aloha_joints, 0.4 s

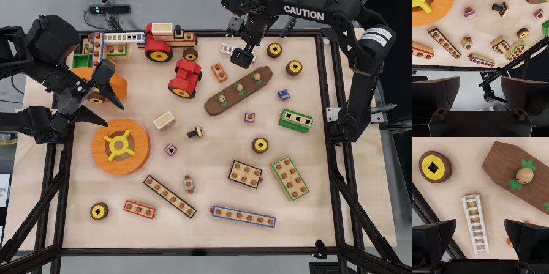R joints -40 118 92 -62 3 -13, 267 -167 73, 4 -2 -100, -88 46 -5, 70. L joints 24 58 59 -59 39 72, -5 201 253, -41 -63 -66, 60 -73 33, 54. Camera -172 -22 805, 20 0 -98, -1 -100 0
[0.421, 1.019, 1.034, -1.030, 0.680, 1.254, 0.68, -0.703, 2.067, 1.608, -1.090, 0.045, -0.225, 0.88]

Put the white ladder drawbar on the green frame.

[0.421, 1.019, 1.034, -1.030, 0.680, 1.254, 0.70, -0.755, 2.127, 1.625, -1.057, 0.006, -0.433, 0.90]
